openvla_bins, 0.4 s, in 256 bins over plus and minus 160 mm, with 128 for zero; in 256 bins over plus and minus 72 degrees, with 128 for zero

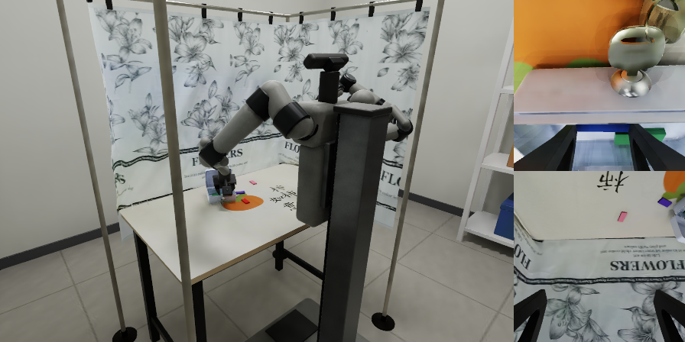R 229 -219 1382, -39 65 65, -76 17 -63, 89. L -152 108 1445, -7 80 59, -98 7 -21, 43. Camera 618, 0 -94 -34

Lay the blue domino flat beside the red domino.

128 128 128 128 128 128 253 131 110 121 128 122 126 93
